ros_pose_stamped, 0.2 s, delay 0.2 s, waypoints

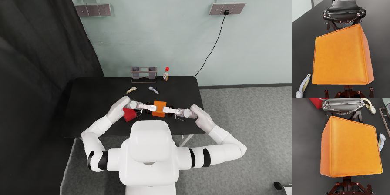R 414 -168 93, 44 52 -73, 89 -19 41, 0. L 438 -49 90, 20 -65 -73, -90 17 -40, 0. Camera -111 23 1227, 50 -2 -87, -3 -100 1
right_pose: {position: {x: 0.4142, y: -0.1680, z: 0.0927}, orientation: {x: -0.677, y: -0.636, z: -0.367, w: 0.042}}
right_gripper: {position: 0.0000}
left_pose: {position: {x: 0.4376, y: -0.0489, z: 0.0904}, orientation: {x: 0.541, y: -0.757, z: 0.348, w: 0.117}}
left_gripper: {position: 0.0000}

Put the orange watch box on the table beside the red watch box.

right_pose: {position: {x: 0.4055, y: -0.1724, z: 0.0698}, orientation: {x: -0.704, y: -0.604, z: -0.372, w: 0.031}}
left_pose: {position: {x: 0.4403, y: -0.0694, z: 0.0687}, orientation: {x: 0.496, y: -0.784, z: 0.347, w: 0.139}}
